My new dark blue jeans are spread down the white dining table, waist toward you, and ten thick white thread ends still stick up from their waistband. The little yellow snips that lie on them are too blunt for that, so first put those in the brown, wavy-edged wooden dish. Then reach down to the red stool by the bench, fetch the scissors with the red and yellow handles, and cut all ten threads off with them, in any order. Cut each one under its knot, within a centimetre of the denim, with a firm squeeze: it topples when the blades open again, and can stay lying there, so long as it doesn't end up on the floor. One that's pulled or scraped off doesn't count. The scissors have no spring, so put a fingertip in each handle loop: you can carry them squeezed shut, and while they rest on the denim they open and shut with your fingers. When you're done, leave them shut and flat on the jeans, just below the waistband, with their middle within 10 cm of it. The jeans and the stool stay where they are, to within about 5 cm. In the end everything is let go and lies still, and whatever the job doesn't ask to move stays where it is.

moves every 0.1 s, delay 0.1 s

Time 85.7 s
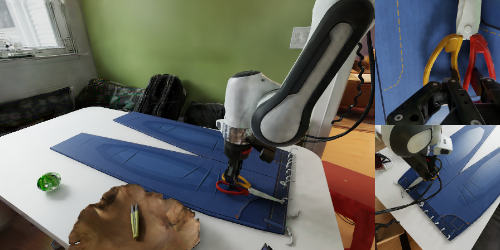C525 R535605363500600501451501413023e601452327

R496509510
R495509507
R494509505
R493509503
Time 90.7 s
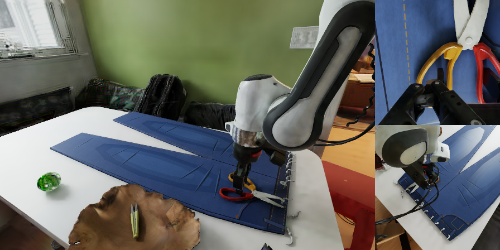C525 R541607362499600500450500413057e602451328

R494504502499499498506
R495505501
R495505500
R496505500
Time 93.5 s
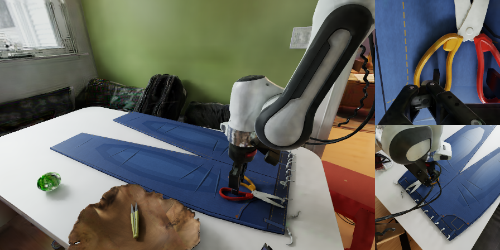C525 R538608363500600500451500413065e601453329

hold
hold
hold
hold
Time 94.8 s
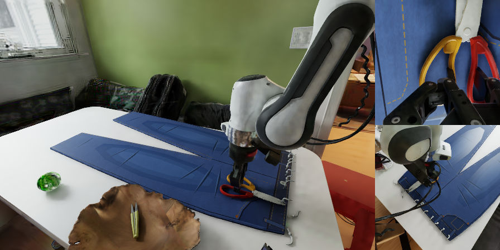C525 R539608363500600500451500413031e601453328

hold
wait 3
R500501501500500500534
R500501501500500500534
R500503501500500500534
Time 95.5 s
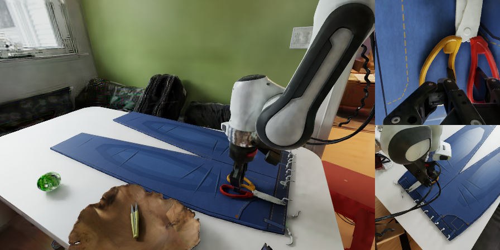C525 R539608363500600500451500413040e601453328

R500505500500499500525
R499505499500499500515
R498505499500499500506
R497505499
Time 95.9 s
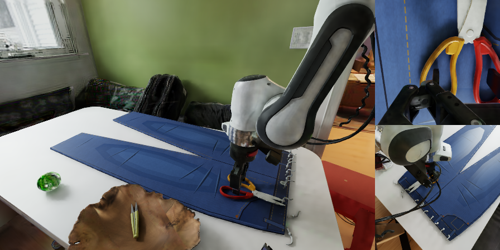C525 R540608363501600499450500413065e601453329

R497504499
R497502499
R497499499
R497500499500499501491
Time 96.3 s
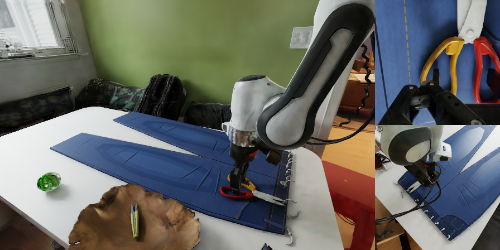C525 R540608363501600499450500413065e601453329

R497500499500499501491
R497500499500499501481
R497499499500499501488
R497500499500499501482
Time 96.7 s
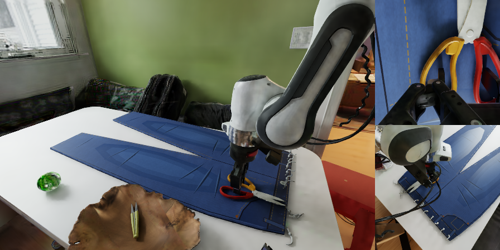C525 R540608363501600499450500413049e601453329

R497500499500499501491
R497500499500499501487
R498500500500499500495
R498500500501500500494
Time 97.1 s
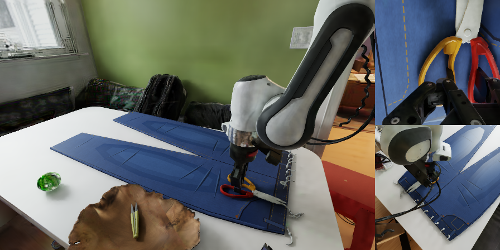C525 R539608363500600499451500413029e601453329

hold
R499500501501500500493
R499500501500500500495
R500500500500500500474
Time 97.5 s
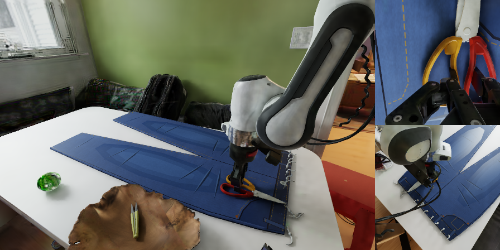C525 R539608363500600500451500413025e601453329

R500500500500500500476
R500500500500500500476
R500500500500500500477
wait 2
R497498505
R495496509
R496496520
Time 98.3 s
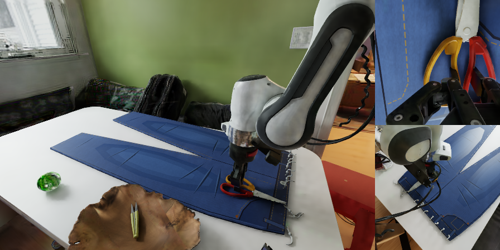C525 R539608363500600500451500413024e601453329

R498496529
R505498533
R509501532
R511502527
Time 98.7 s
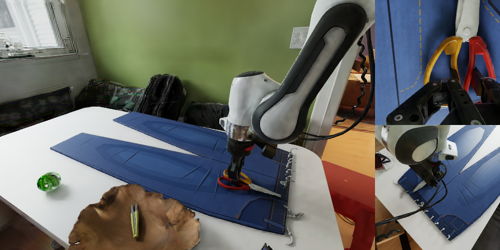C525 R539606371499600501451501413024e602453331

R510503521
R506502514
R505502511
R504501509
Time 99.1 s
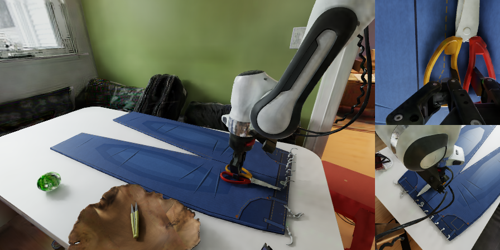C525 R541607376499600501451501413024e603454333

R505501510
R506501510
R506501511
R506502510
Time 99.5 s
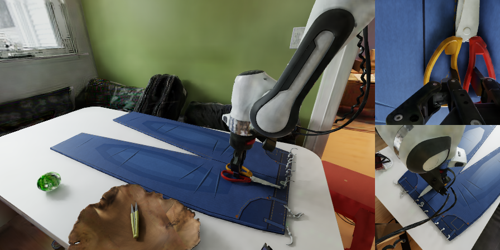C525 R542607378499600501452501413024e603454334

R504501508
R503501505
R502501503
R501500502
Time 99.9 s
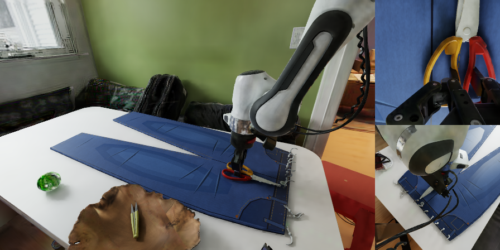C525 R543608380499600501452501413024e604455335

hold
hold
hold
hold
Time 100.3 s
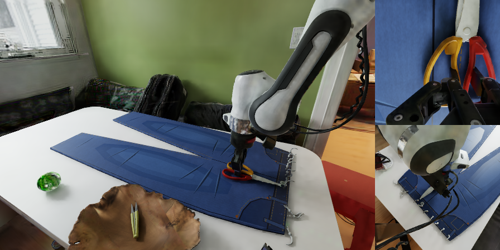C525 R543607381500600501451501413024e604455335

hold
R499501497
R499500497
hold
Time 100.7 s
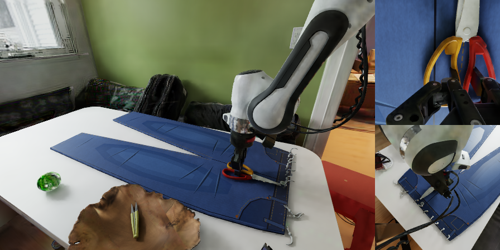C525 R543608381500600500451500413024e604455336

hold
hold
hold
hold
R504501498500500500533
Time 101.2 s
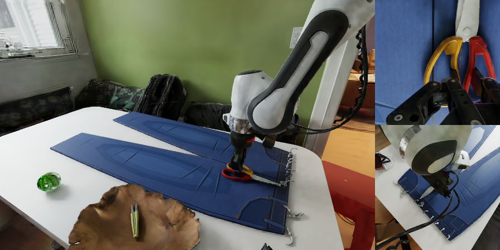C525 R543608381500600499451500413024e604455336

R507502496500500500533
R512503493500500500533
R517503490501500500523
R519502489501500500514
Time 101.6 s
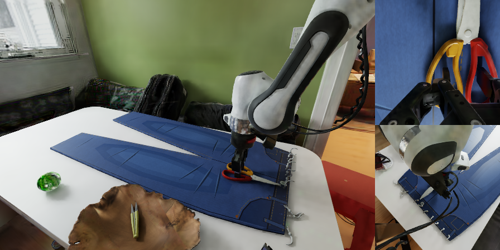C525 R544608380501600499451499413047e604455336

R520500488
R520498489
R519498490
R516498492
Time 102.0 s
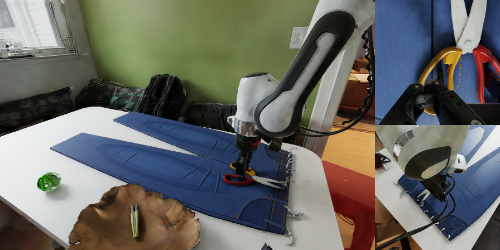C525 R548609377501600499451499413056e605454335

R512498495
R509498497
R508498498
R507498498
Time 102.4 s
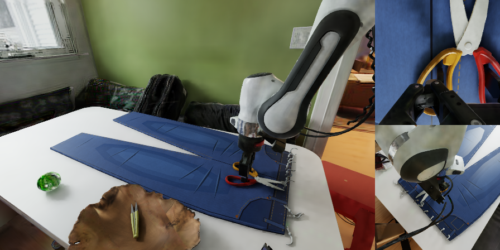C525 R549609377501600498450499413056e606453335

R507498498
R504499500
R500499503
R496499505
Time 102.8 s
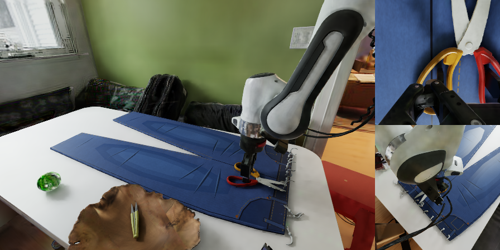C525 R550609376500600499450499413056e606453335

R493499506
R490498508
R488498509
R489497508501499500509
R491498506501499500509
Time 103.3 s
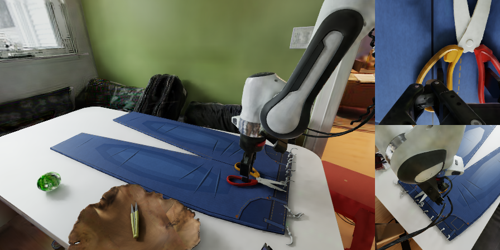C525 R550609377500600500450499413059e606453335

R493499504500499499506
R494499504
R494499504
R494500503
R494500503
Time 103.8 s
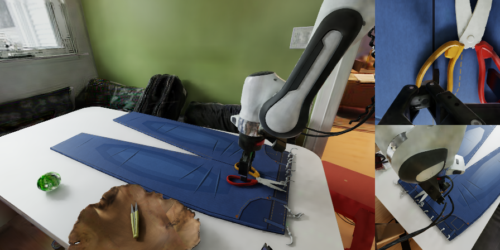C525 R549608378499600500451500413065e606453335

R495500502
R496501501
R497502500
R499503500
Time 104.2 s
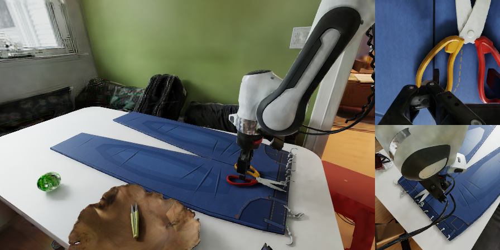C525 R548607378500600500451500413065e606453334

R500504500
R500503501
R500502501
R500501502
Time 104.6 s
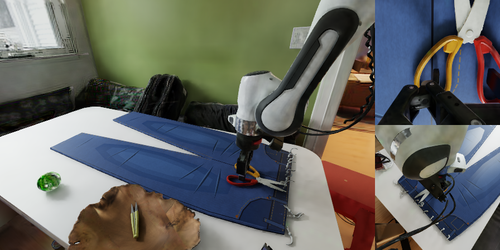C525 R548608378501600499451500413065e605453335

hold
hold
hold
hold
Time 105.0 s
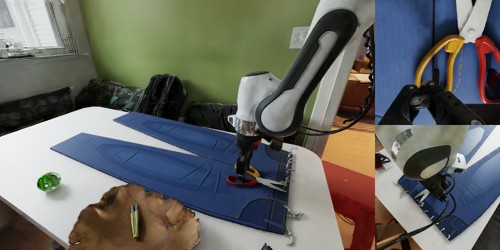C525 R548608378501600499451500413065e605454335

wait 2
R500500500500501501460
R500500500500501501460
R500500500500501501460
R500500500500501501460
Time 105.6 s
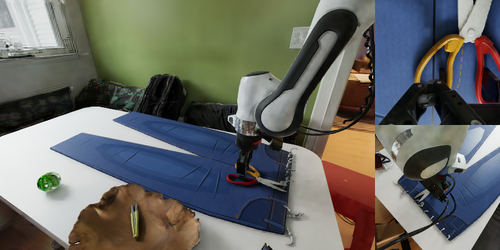C525 R548608378501600499451500413042e605454335

R500500500500501501460
R500500499500501501468
R500500499500500500469
R500500499500500500469
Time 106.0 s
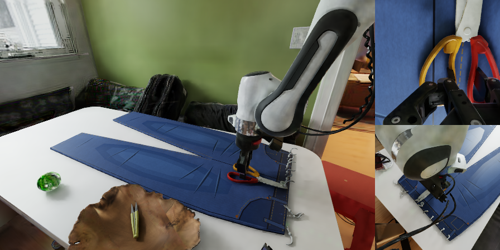C525 R548608378501600499451500413031e605454335

hold
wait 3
R500500499500500500531
R500500499500500500531
R500501499500500500531
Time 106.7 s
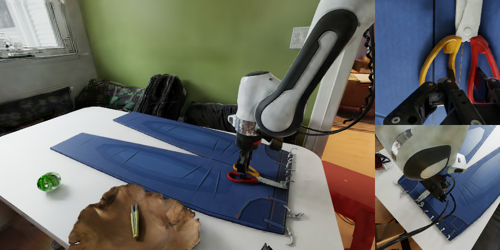C525 R548608378501600500451500413035e605454335

R501503499500500500523
R501503499500500500514
R500503500
R500502500
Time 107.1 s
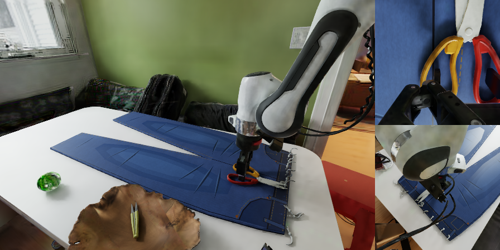C525 R548609378500600500451500413063e605454335

hold
R500499500
R500497500
R500497500500500500492
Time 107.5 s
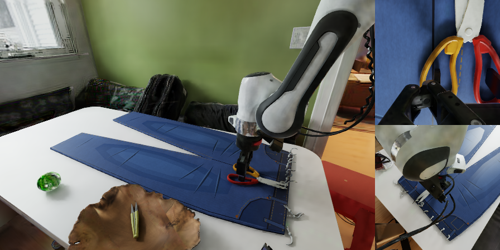C525 R548609378500600500451500413063e605454335

R500497500500500500492
R500497500500500500483
R500497500500500500489
R500497500500500500483
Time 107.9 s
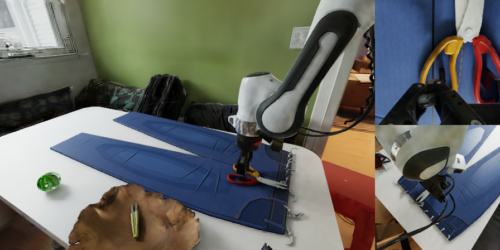C525 R548609378500600500451500413047e605454335

R501498500500500500492
R501498500500500500488
R501495499500500500495
R501496499500500500492
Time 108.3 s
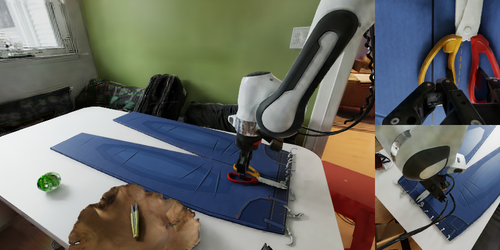C525 R547608378500600500451500413030e605454335

R502496499
R502496499500500499494
R502496499
R502496499500500500474
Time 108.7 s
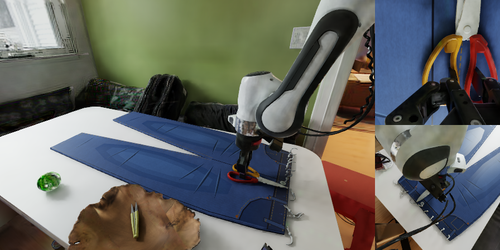C525 R547608378500600500451500413025e605454335

R502497499500500499477
R502497499500500499477
R502497499500500499477
R502497499
R501497500
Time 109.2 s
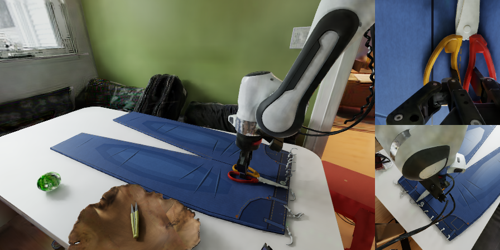C525 R547608378500600500451500413023e605453335

R501497500
hold
hold
hold
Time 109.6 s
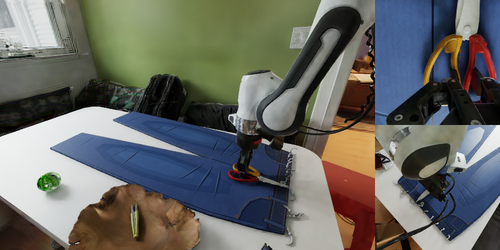C525 R548607378500600500451500413023e606453334

hold
hold
hold
hold
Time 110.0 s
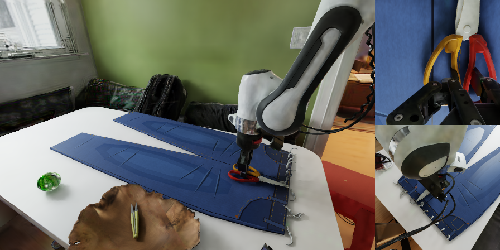C525 R548607378501600500451500413023e606453334

R497500505
R494499510
R494499516
R494500520
R495502521
R496504519
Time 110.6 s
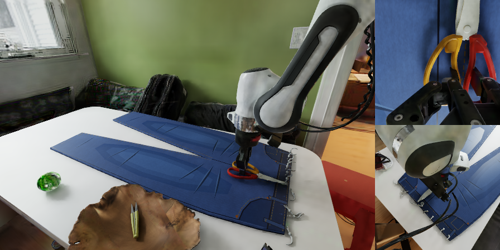C525 R547606381501600501450501413023e606453334

R497506517
R498508515
R499509515499498501490
R500510515499497501490
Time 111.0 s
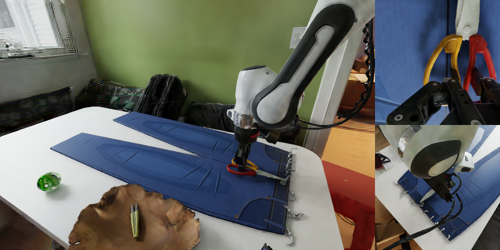C525 R548605384501600501449501414023e606453335

R500510515499497501490
R499509512499497501490
R498508510499497501490
R496508507499497501490
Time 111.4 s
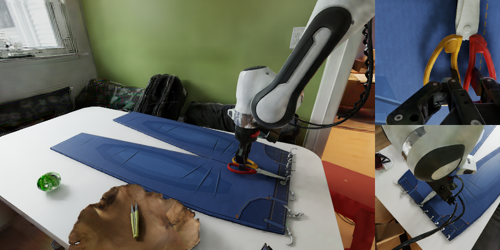C525 R549606386501600501449502414023e606454336

R496507506499497501490
R496507506499497501490
R496507506499497501490
R496507505499498501490
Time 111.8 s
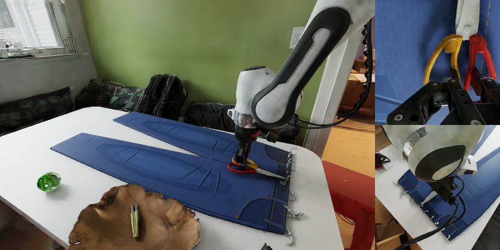C525 R549606387501600501450502414023e606454337

R497506503
R497503501
R497501499
R498499498
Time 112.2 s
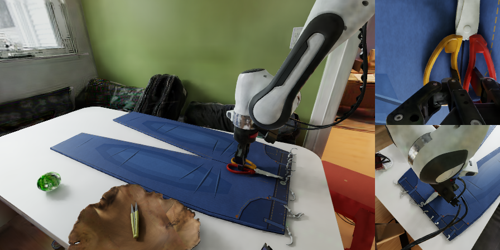C525 R548608389501600500451501413023e606456338

R499498498
R500498498
R501498499
R501498499
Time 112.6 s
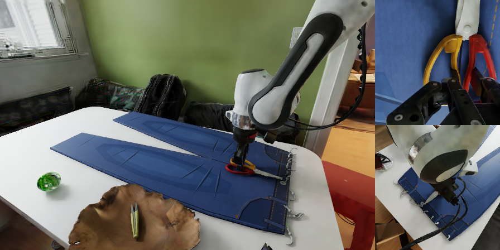C525 R547608388500600500451500413023e606456338

R501498499
R501498499
R501498499
R501498499
R501498499
R501498499
R501498499
R501498499
R501499499
R502499498
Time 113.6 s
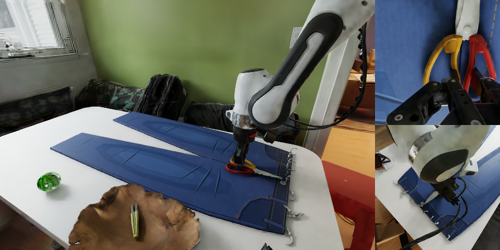C525 R547608389500600500451500413023e606456338

R502500498
hold
hold
hold
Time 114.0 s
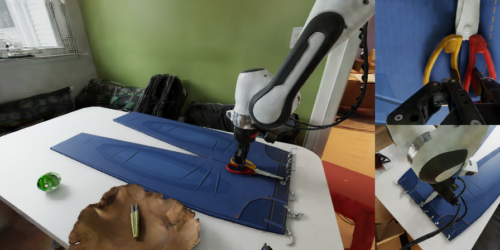C525 R548607388500600500451500413023e606456338

hold
hold
R503502499500499500533
R506504497500499500533
R512504494500499500533
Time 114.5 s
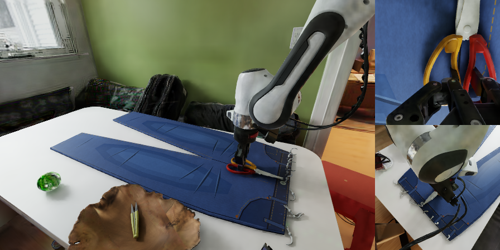C525 R548608388501600500451500413027e606455338

R516504492500499501524
R519503492500499501514
R519502491501499501505
R516501492
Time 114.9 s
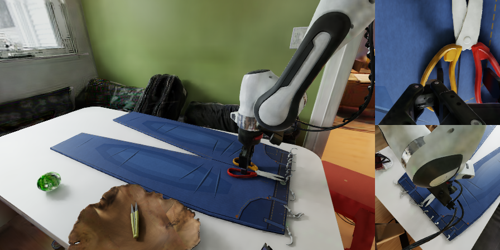C525 R553608385501600499451500413055e608454338

R513501493
R509501496
R505501499
R503501502
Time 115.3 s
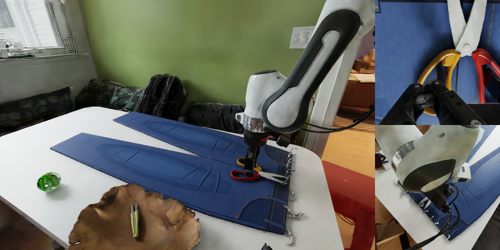C525 R556608383501600499450500413056e609453337

R502502503
R501502503
R501502504
R498503505
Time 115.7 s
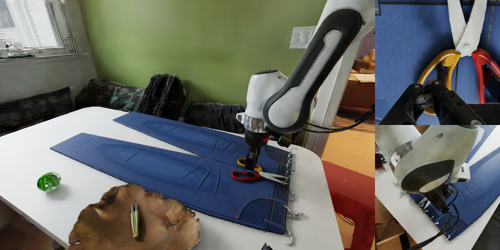C525 R556608383501600499451500413056e609452337

R495503506
R494503506
R491503507
R489502508
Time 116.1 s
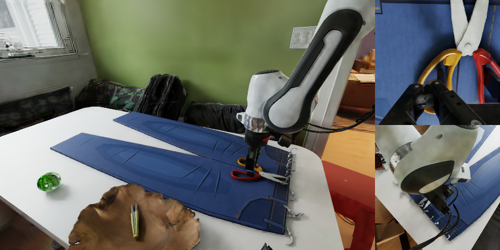C525 R556608383500600500451500413056e609452337

R488502509
R489502507500500500509
R491503505499500499509
R493504503499500499506
